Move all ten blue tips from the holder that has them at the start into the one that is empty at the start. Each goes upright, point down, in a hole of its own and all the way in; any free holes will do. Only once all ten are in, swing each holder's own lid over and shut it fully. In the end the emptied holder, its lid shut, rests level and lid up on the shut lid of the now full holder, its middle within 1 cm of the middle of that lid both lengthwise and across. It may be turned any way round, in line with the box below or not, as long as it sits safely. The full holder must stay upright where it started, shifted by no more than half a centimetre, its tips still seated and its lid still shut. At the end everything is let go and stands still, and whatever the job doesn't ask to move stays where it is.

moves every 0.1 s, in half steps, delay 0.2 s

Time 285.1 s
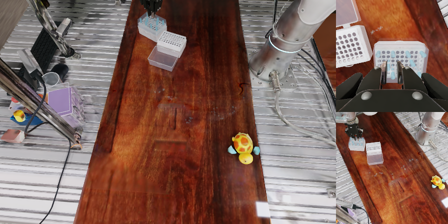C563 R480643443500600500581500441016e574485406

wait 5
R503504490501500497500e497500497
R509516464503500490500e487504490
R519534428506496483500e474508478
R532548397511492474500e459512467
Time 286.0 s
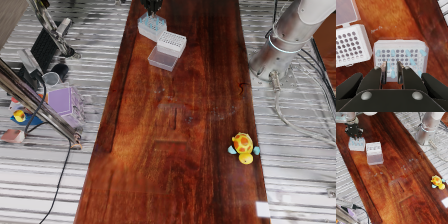C563 R481644441502600501580499440016e573486404

R547556380518488469500e451516453
R560558375525486466500e448520439
R570554379532484468500e447524426
R570544390538482472500e452526413
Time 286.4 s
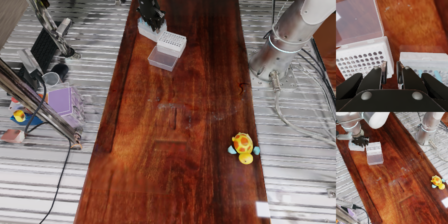C563 R489652421521597515581491442016e566488396

R568532406545482478500e460528406
R560520424549480487500e468528405
R548510438547478494500e480528407
R539502448544480497500e488526412
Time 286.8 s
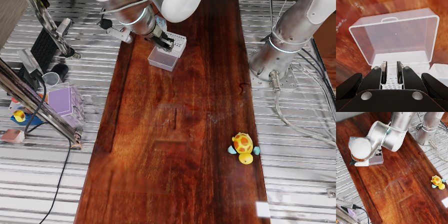C563 R500657403531583546585498448016e558493380

R529498458538482502500e493524423
R515498468527484504500e498518442
R510498481516490502500e501510465
R509502494506496500500e500506485
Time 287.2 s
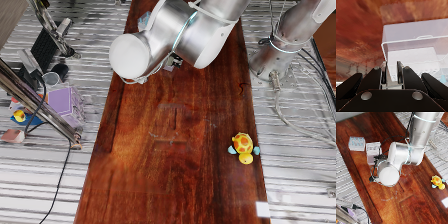C563 R505657395524570568590511458016e556497367

R505502502
R501500504
R501502502
hold
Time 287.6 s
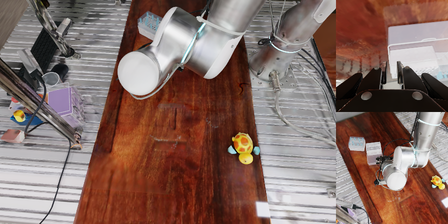C563 R506656394521566572591513461016e556498363

hold
R503510501
R503518501
R505524502
R503524503
R503522503
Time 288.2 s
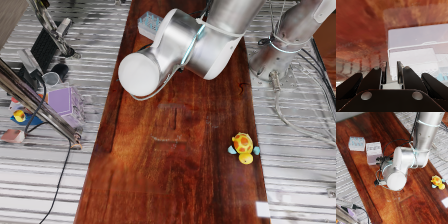C563 R506659393521567571591513461016e555499362

R503522503
R501516502
R501512502
R500506500500500500484
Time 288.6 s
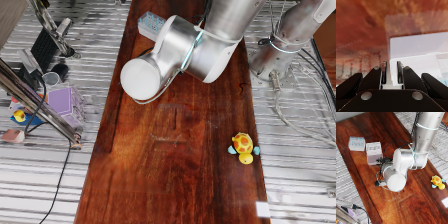C563 R506662394521567572591513461016e554501361

R500504500500500500484
R498502501500500500486
hold
hold
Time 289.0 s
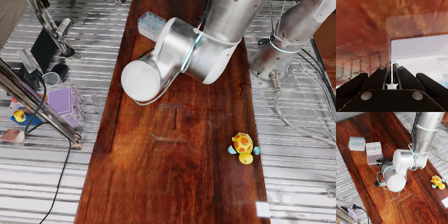C563 R506663394521566572591513461002e553501361

R500500500
R503498501
R503496503496500501498
R504494505493500503498
R507490506489500504498
R509488505483500507498
R509486507481502507498
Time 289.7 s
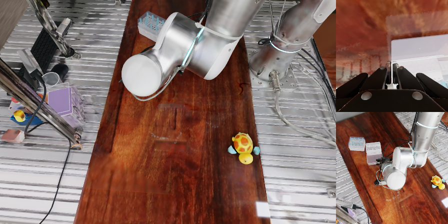C563 R506663394520570569591513461002e556498365

R513484510478502509498
R512484508476500510498
R515484511476500510498
R515486511476502510498
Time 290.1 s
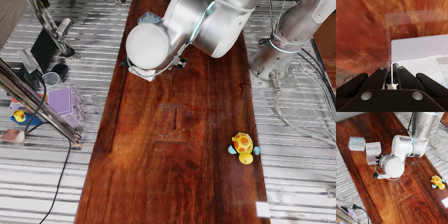C563 R506661394515580558590513459002e563492373

R515486511474502510498
R513486512474502510498
R516486513476502510498
R515488511476502510498
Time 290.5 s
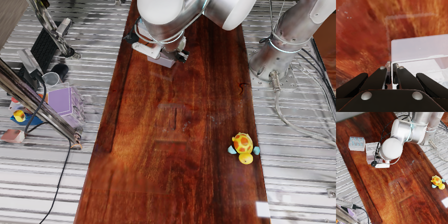C563 R506658394508590542589512456002e574485384

R513488510476502510498
R513490512474502510498
R511490511474502510498
R512490513476502510498
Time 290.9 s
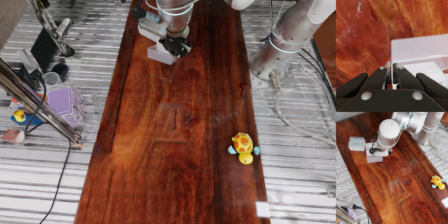C563 R506655395500597523588510454002e586481392

R508488510477502512498
R507488508477502512498
R506490509477502512498
R503490507478502509498
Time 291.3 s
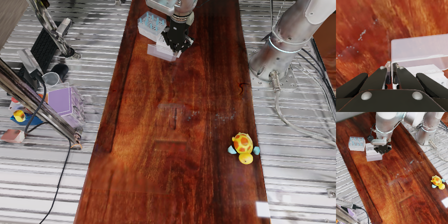C563 R507653396494600507588509453002e593479396

R501490508481502507498
R496488506482502509498
R494488507482502509498
R493488509482502509498
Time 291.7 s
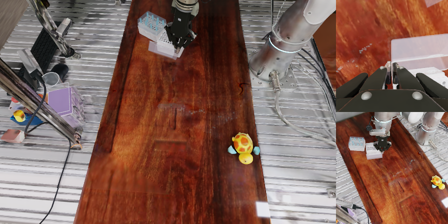C563 R508652398487599491587507452002e598479398

R493488509482502509498
R494490511484504509498
R493490514484504509498
R495490515482504509498
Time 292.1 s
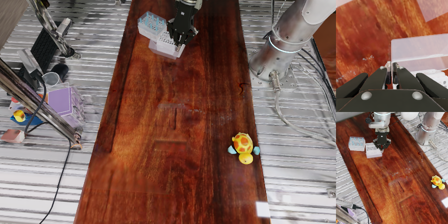C563 R508651400481596479587506451002e599479399

R495490519480506510498
R496490521480506508498
R496492523480506508498
R495494526478506511498
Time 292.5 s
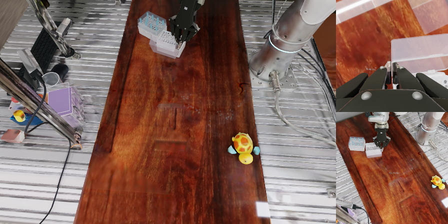C563 R509650401476591466586504450002e600479401

R500496526476506510498
R500498528476506510498e476508536
R500500528476504510498e470512544
R501500514472500511498
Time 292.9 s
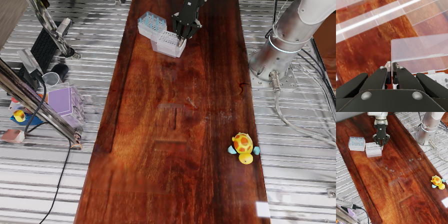C563 R510649405469583453585502448002e596480404

R502500510471502509498
R500502515475502508498
R500502515481502507498
R500502511485502506498
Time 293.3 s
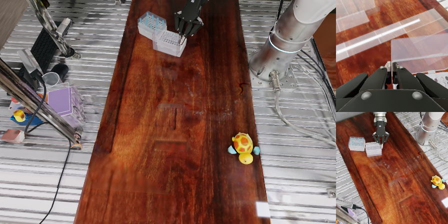C563 R511648406464569438586499449002e590482412

R500500506489502504498
R501498502491502504498
R500498500494500502498
hold
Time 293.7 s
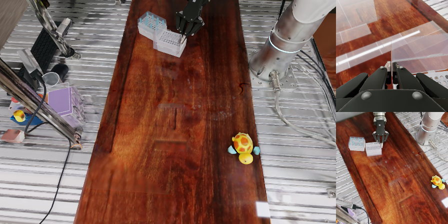C563 R512648406461562432586498449002e585485418

R496500501500500500514
R498500501500500500514
R498500501500500500513
hold
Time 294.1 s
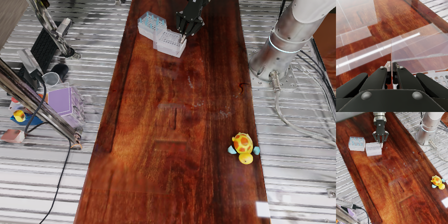C563 R512648407461562432586498449016e585485419

R502496506
R504492509
R504486516
R506482519
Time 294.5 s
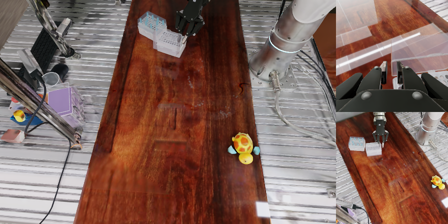C563 R512648407462562431586497449016e585485419

R509480522
R511480522
R505488513
R499494507
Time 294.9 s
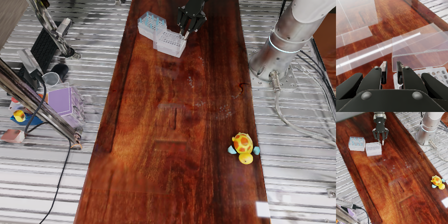C563 R514645410462562431586497450016e587484418

hold
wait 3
R499490498503500501500
R499482496504498500500
R501474493512496497500
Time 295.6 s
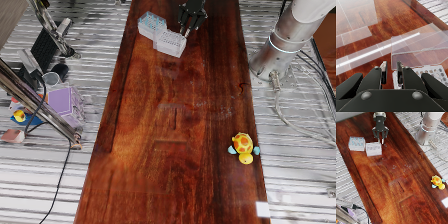C563 R514644412461562432586498449016e590483416

R502472488515494494500
R501478487512494497500
R499482486516494496500
R498482484520494490500
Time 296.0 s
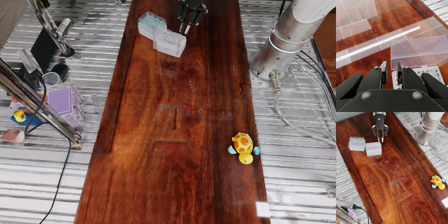C563 R514639411464568436587500451016e597480410

R486478471524492490500
R484484470524492490500
R484490465524490490500
R483496468526490490500
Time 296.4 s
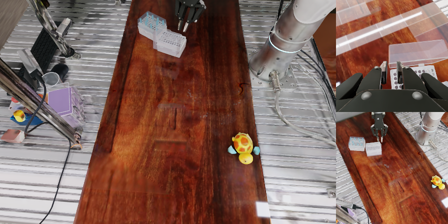C563 R512636411471579446587499451016e605479403

R482498466526490490500
R481500464523490488500
R482502466523492488500
R479502470524492490500
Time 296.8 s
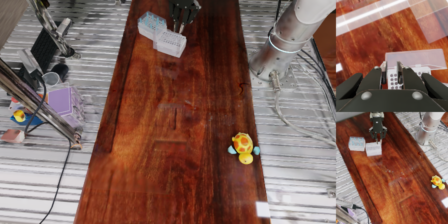C563 R508635407479590461589500454016e610478399

R490504474513492495500
R492506475512492493500
R487506484520496490500
R485504478515494494500
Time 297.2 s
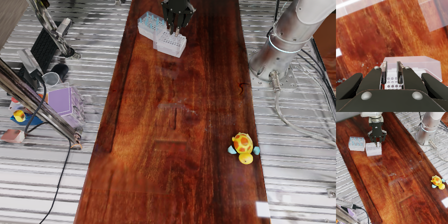C563 R505635404487596474590500456016e610478399

R484504476515494494500
R483506483520496490500
R486504475512492493500
R487508477512494493500
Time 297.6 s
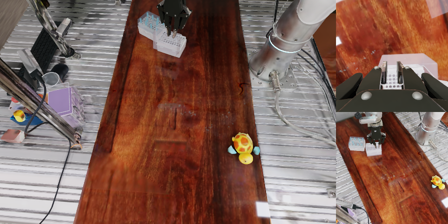C563 R501635402493599487591501458016e606478400

R484512487518498491500
R483518479514494492500
R488524481510496494500
R497530493505498496500
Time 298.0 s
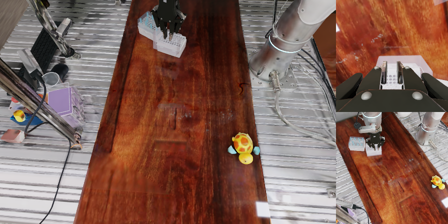C563 R498637399498600497592500460016e600479400

R501532497
R505532507
R509530512
R512516519
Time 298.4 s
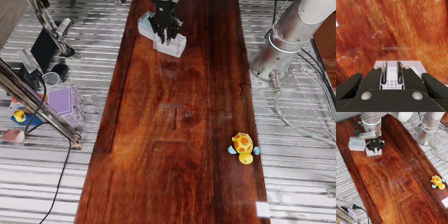C563 R496642398499600499592500461016e595480401

R514502525
R512494525501508502500
R512492523501516502500
R514494520502524499500
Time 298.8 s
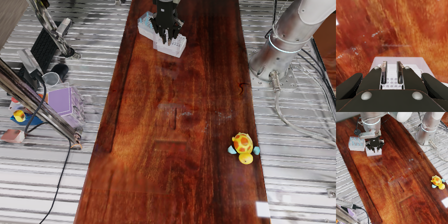C563 R498643402500600500592500460016e594480401

R514494520499532498500
R513494523500532500500
R512496525500534500500
R514498525500534500500
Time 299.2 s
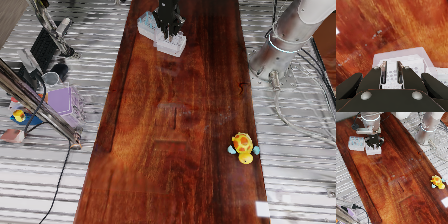C563 R500641406499600500582500443016e597479401

R514500525499536498500
R516504524499534498500
R514504525500534500500
R514506525500536500500
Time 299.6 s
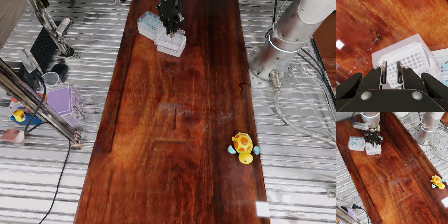C563 R502641411500600500563500422016e599479401

R517508526500534500500
R517512526500534500500
R516514524499534498500
R516516524499534498500
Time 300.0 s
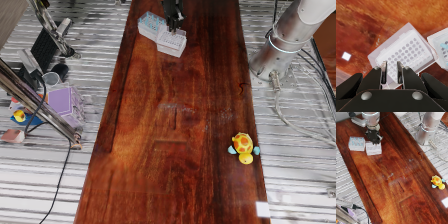C563 R504642415499600500541501409016e599479401

R515518522499536498500
R517522521499536498500
R516524519499534498500
R516526519499534498500
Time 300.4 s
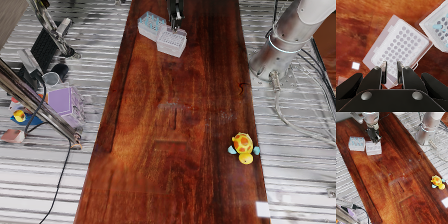C563 R506644420500600500516500401016e598479401

R516526517499532498500
R513518512501520497500
R512518508502522499500
R507518508500528500500
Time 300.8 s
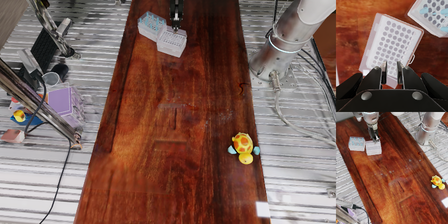C563 R507648423500600500495500400016e596479402

R511518506499516498500
R509516505499520498500
R503514503500532500500
R505514502500530500500
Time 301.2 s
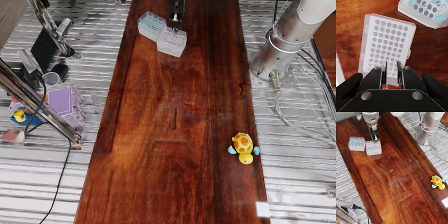C563 R508650425500600500480500402016e594480402

R506510500500524500500
R506508500499512498500
R504506499
R496498495500500500540
